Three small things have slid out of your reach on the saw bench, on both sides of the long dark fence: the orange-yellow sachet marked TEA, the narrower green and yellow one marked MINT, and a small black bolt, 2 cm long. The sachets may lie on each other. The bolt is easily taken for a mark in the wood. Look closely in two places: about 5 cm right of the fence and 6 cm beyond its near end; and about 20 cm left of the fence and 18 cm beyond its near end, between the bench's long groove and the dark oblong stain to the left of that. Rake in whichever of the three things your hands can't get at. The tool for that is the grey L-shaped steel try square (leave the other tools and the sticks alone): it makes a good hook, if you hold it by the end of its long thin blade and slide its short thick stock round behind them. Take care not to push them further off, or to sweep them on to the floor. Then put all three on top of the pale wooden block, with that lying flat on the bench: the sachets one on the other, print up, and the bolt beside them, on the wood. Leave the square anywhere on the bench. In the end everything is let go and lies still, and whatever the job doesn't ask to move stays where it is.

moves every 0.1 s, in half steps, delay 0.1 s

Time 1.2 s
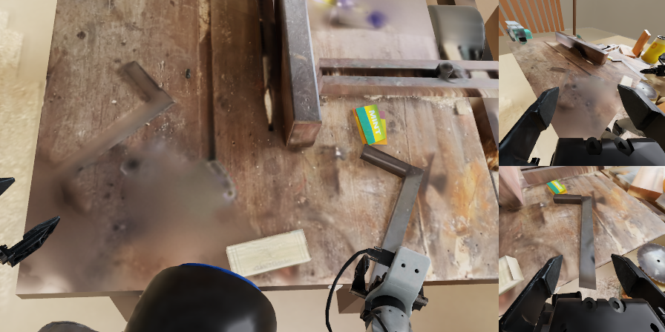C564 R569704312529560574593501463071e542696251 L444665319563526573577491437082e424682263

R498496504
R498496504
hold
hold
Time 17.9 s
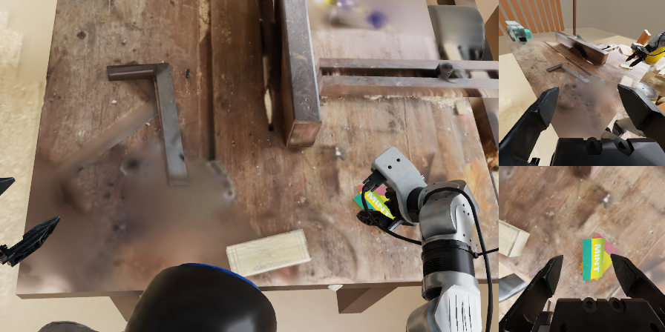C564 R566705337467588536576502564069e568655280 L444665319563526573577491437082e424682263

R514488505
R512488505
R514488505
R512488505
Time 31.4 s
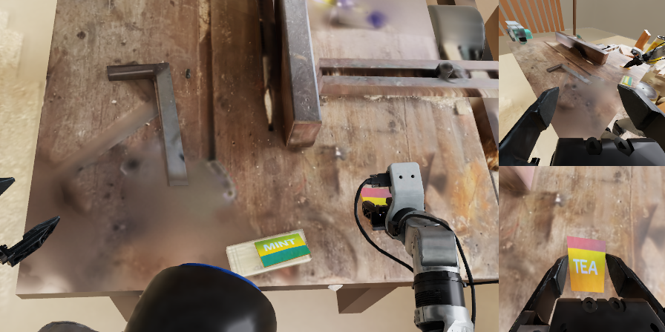C564 R572710341493579561599500512053e570664272 L444665319563526573577491437082e424682263

R441416483506446503490
R426458474502432502490
R424482469504426500490
R430486468506424499490
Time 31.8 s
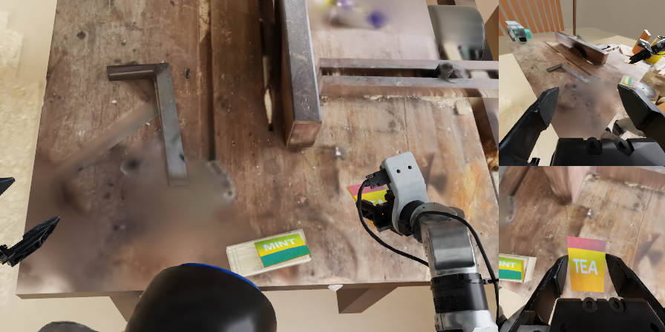C564 R562699337472578556591503542053e573657269 L444665319563526573577491437082e424682263

R430484470508424499490
R430486468506424499490
R432484468506424499490
R432484468506422499490
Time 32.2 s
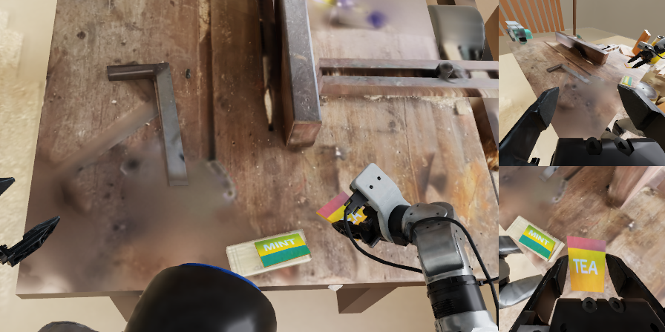C564 R550699330449577538563504578053e574657269 L444665319563526573577491437082e424682263

R433486466506424499490
R437488466506424499490e486512525
R437488464506424499490e482512529
R439486467508426499490
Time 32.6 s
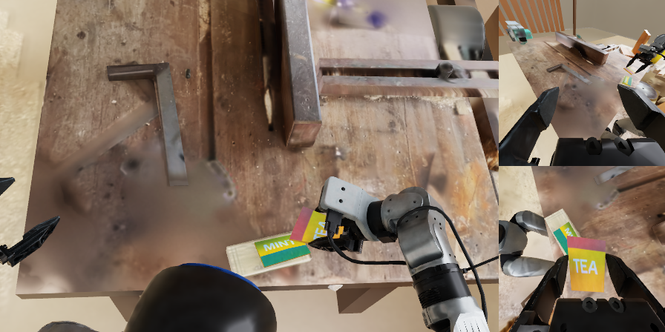C564 R538699322436576510521505598053e571658273 L444665319563526573577491437082e424682263

R446486471508432499490
R448492471506436499490
R467508481506456499490
R485522491506474499490
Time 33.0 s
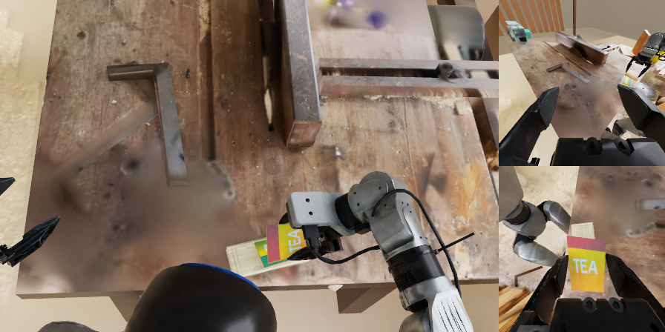C564 R528698316436576485480503598053e567660279 L444665319563526573577491437082e424682263

R496516500506490501490e495494508
R500504504504496500490e499488506
R499492506
R497490506
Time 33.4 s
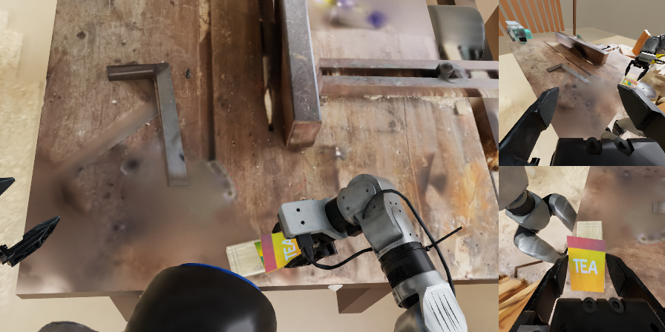C564 R527702315439577480473504596053e566660280 L444665319563526573577491437082e424682263

R495488508506498504490
R497486508506498504490
R499488508
R500492504
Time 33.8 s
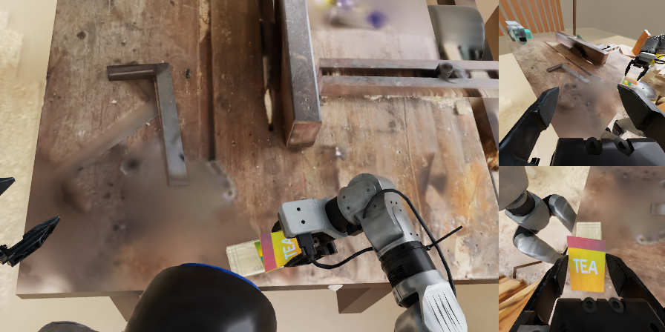C564 R527702315438576480472502596053e566660280 L444665319563526573577491437082e424682263

R500496504
hold
hold
hold
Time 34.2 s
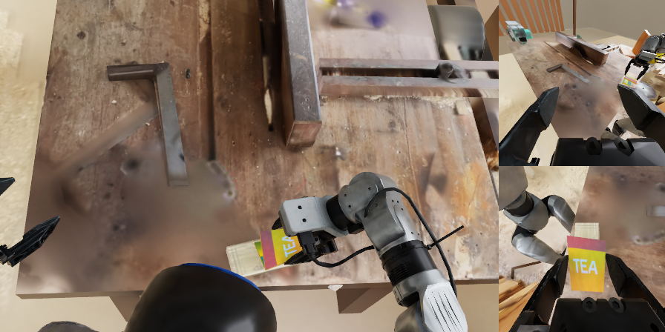C564 R527701316438576481473501596053e566660281 L444665319563526573577491437082e424682263

hold
R498512500
R500526498
R502536498
R504540498
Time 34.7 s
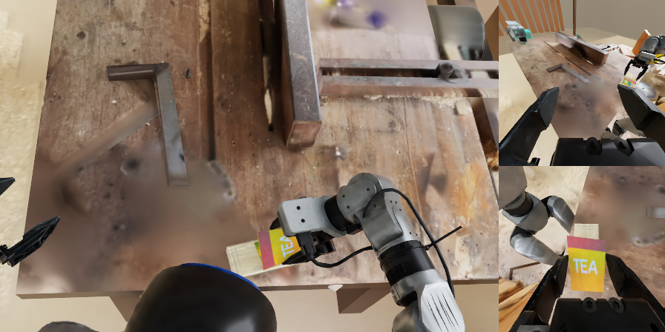C564 R526702316437575481472501596053e565661281 L444665319563526573577491437082e424682263

R504528498
R504516496e502494500
R504510496498500496522e504492500
R503506494498500498522
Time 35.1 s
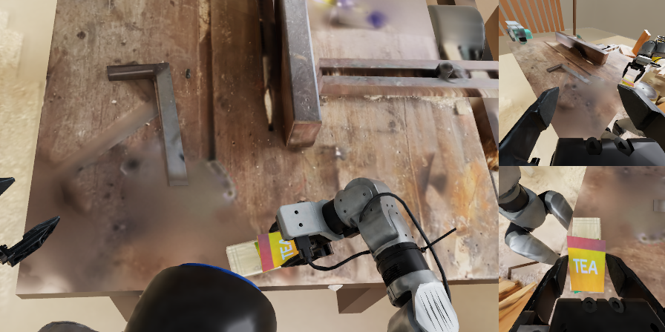C564 R526706316438576481472501596054e565662281 L444665319563526573577491437082e424682263

R502506496498500500518
R502504496
R500504496
R500504496
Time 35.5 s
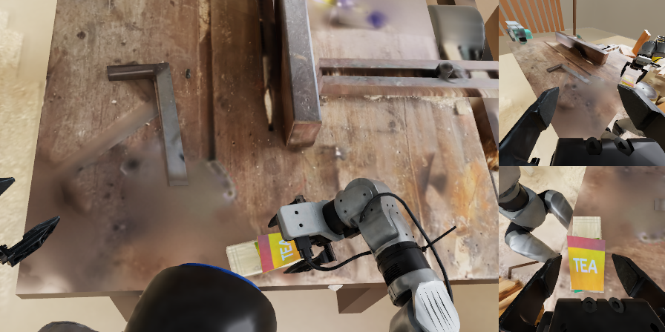C564 R527706316438576481472501596073e565661281 L444665319563526573577491437082e424682263

hold
hold
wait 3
R504472494500502500500 L513508511498492502487
R511446491 L524516524496484506487
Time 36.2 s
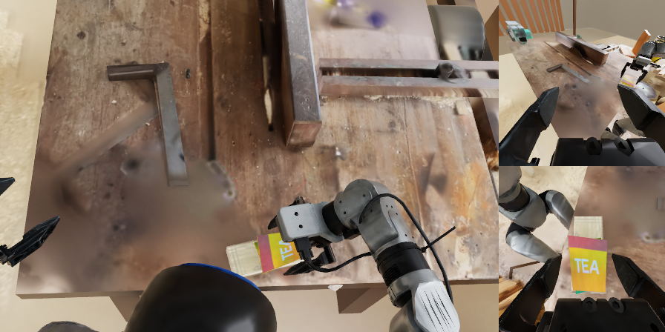C564 R527706316438576481472501596073e566661280 L444665320563525574577491437079e424682263

R537436465500512500500 L530520525493484507493
R557442443500520502500 L528522520492486505500
R577456422502526502500 L529518515492490503500
R573466418504526504500 L531514517494490503500
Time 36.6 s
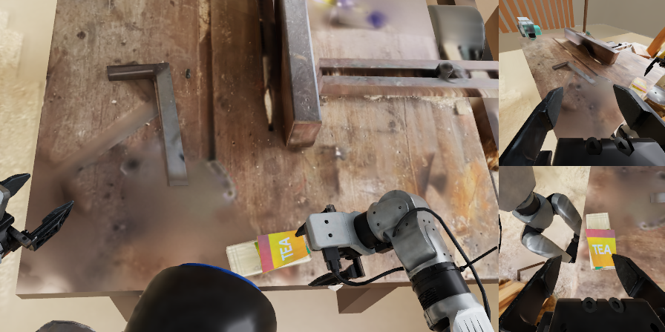C564 R537698308438577487483503598073e573654270 L447668324553530579584493447070e425682266

R571472424504524504509 L531514517494490503500
R562472435506520504509 L535516517494490501500
R550476450506516504505 L540520524492486501500e484472473
R546480460506514503500 L543520532492482501500e476458472
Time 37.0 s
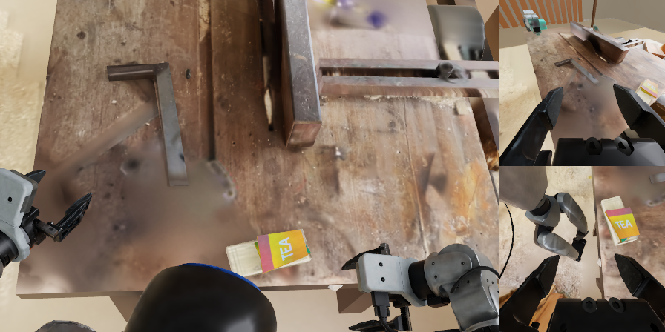C564 R551693293436577497500504600081e578645252 L451672328544535583589495455070e423680267

R532486473506510503500 L553524539494478501500
R528490480504508502500 L557528543494474501500
R515496491 L557538543490472501500e481456559
R508500497 L555542543488468501500
